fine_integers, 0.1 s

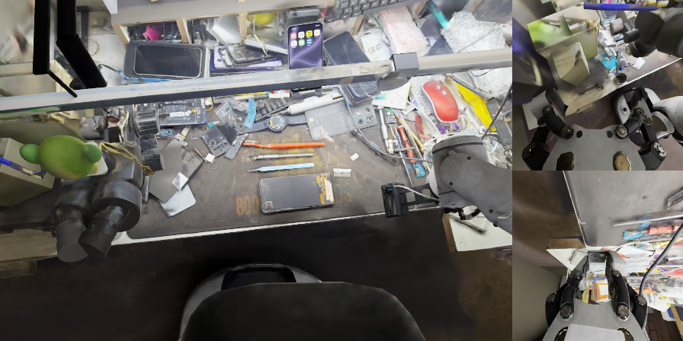R 327 -393 43, 2 -32 -95, 100 6 0, 30. L 250 459 270, 75 -28 -60, -35 -94 0, 120. Camera 203 9 836, 23 -1 -97, -4 -100 0
32697,-39336,4306,19801,21012,-3209,2969,24983,45908,27035,26330,-4678,13216,12013

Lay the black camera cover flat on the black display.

32706,-39468,4420,19714,20989,-3247,1567,24983,45908,27035,26330,-4678,13216,12020
